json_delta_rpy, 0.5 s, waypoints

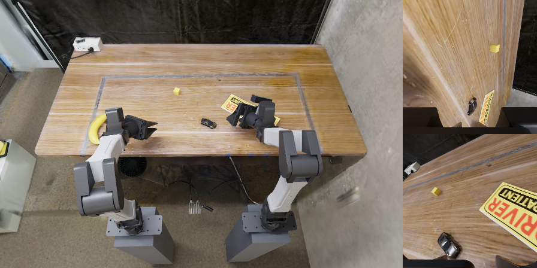R 424 -156 71, 77 45 -45, 21 -84 -49, 70. L 362 184 124, 69 -39 -62, 59 -21 78, 23. Camera -195 25 965, 52 -3 -85, -3 -100 2

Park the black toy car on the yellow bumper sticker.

{"right": {"position": {"x": 0.8, "y": 31.3, "z": -17.3}, "rotation": {"roll": -16.1, "pitch": 0.5, "yaw": 23.0}, "grip": 0.97}, "left": {"position": {"x": -11.0, "y": 0.5, "z": -12.7}, "rotation": {"roll": -0.5, "pitch": 2.6, "yaw": -1.1}, "grip": 0.32}}
